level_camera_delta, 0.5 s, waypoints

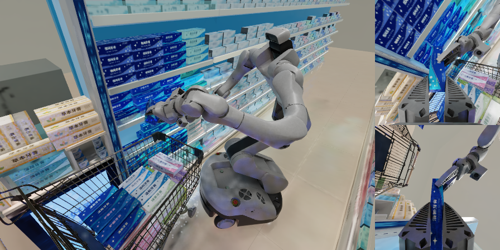R -168 470 801, -54 -49 -69, 58 -80 11, 37. L -162 449 725, -56 56 61, 74 66 8, 54. Base. Camera 1527, 0 56 83, 100 0 0

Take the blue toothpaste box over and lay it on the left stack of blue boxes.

R501500500501500501487 L500500500500500499535 B500500501
